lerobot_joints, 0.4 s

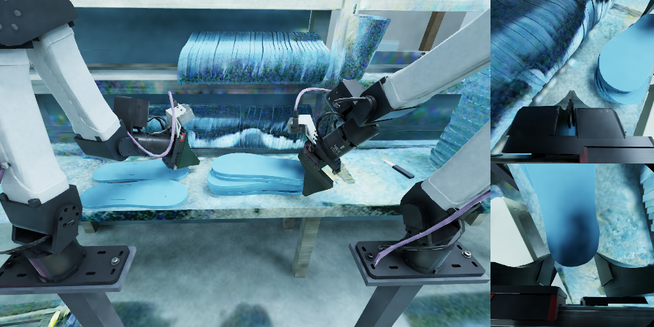R joints 19 77 30 -16 -30 -43, 220 -165 33, 22 61 -76, 94 -35 -2, 86. L joints -16 98 21 49 37 17, 307 126 37, 52 -77 -37, -83 -56 0, 0. Camera -261 11 407, 83 -3 -56, -3 -100 1
{"right_j1.pos": 18.6, "right_j2.pos": 76.6, "right_j3.pos": 29.8, "right_j4.pos": -15.6, "right_j5.pos": -30.5, "right_j6.pos": -42.6, "right_grip.pos": 99, "left_j1.pos": -16.2, "left_j2.pos": 97.6, "left_j3.pos": 20.8, "left_j4.pos": 49.3, "left_j5.pos": 36.6, "left_j6.pos": 17.0, "left_grip.pos": 0}

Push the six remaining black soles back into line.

{"right_j1.pos": 16.3, "right_j2.pos": 72.2, "right_j3.pos": 28.2, "right_j4.pos": -14.1, "right_j5.pos": -36.4, "right_j6.pos": -42.8, "right_grip.pos": 100, "left_j1.pos": -3.2, "left_j2.pos": 89.5, "left_j3.pos": 17.3, "left_j4.pos": 37.3, "left_j5.pos": 55.0, "left_j6.pos": 28.5, "left_grip.pos": 0}
